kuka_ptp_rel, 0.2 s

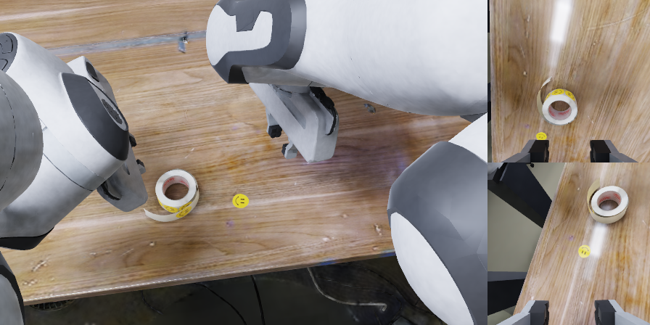R joints 49 21 -32 -126 32 122 -65, 451 -69 135, -35 18 -92, 92 27 -30, 35. L joints -3 6 -9 -146 -44 155 -30, 454 148 145, 8 -34 -94, 98 22 0, 31. Camera 55 48 866, 45 -7 -89, -15 -99 0

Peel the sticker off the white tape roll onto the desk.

END
